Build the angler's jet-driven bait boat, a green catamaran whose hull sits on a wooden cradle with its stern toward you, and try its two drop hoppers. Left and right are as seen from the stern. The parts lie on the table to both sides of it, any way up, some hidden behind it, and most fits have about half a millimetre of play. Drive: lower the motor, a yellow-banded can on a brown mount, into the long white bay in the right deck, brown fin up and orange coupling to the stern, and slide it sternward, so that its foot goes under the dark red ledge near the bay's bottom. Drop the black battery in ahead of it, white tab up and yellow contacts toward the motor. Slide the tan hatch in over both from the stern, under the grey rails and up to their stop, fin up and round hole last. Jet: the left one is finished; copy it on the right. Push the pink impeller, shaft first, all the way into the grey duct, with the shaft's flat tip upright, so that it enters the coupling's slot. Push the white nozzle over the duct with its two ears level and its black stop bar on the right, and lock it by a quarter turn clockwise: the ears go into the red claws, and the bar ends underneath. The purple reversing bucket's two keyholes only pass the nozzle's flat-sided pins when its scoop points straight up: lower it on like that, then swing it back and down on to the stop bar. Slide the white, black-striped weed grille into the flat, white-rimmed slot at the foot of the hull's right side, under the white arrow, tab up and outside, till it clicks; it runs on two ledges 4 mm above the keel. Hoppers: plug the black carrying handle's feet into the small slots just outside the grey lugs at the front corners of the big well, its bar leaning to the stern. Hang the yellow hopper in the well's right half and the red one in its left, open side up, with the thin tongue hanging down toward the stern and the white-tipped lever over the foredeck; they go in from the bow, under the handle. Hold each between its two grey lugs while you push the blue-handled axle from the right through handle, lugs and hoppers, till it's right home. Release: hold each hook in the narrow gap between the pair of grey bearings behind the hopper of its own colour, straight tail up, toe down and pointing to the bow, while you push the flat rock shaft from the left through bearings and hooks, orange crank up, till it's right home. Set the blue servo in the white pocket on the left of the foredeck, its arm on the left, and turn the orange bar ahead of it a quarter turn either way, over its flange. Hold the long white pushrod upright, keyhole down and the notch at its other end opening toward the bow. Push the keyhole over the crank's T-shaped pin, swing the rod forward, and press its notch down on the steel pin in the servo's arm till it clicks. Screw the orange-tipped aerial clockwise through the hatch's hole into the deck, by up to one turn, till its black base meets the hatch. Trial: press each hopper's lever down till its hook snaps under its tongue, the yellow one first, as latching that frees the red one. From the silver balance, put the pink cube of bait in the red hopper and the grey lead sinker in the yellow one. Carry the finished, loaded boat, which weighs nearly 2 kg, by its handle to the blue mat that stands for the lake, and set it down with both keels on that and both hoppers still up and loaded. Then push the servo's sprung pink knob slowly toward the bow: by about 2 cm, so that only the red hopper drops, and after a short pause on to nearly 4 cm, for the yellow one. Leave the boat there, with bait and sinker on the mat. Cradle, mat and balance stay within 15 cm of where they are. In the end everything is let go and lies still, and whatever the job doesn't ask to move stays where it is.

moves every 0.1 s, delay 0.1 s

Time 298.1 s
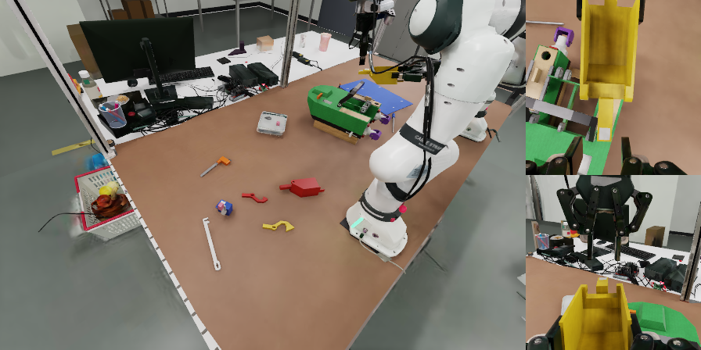C547 R641594488411524539539495592057e788524520 L612591500525596489465499406038e606525387

R498502501497499501490 L497506500497503487500
R498503501 L496508500495502485500
R499502501 L498506500496502488500
L499502501497501492500
